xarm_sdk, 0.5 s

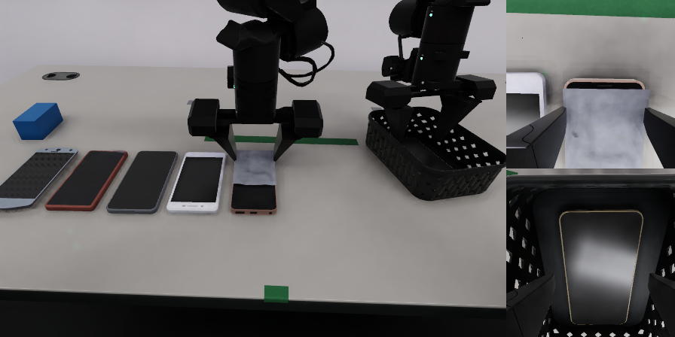R 354 -259 45, -14 -3 -99, 22 -98 0, 79. L 315 14 26, 17 0 -99, 1 -100 0, 63. Camera -100 10 302, 81 1 -59, 2 -100 1
right.set_servo_cartesian([354.2, -259.0, 45.4, 179.9, 8.3, 12.7])
right.set_gripper_position(839)
left.set_servo_cartesian([315.0, 14.0, 26.0, 179.9, -9.9, 0.5])
left.set_gripper_position(668)

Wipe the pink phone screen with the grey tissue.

right.set_servo_cartesian([354.3, -259.0, 45.4, 179.9, 8.2, 12.7])
right.set_gripper_position(850)
left.set_servo_cartesian([358.6, 14.6, 26.1, 179.9, -14.3, 0.7])
left.set_gripper_position(619)
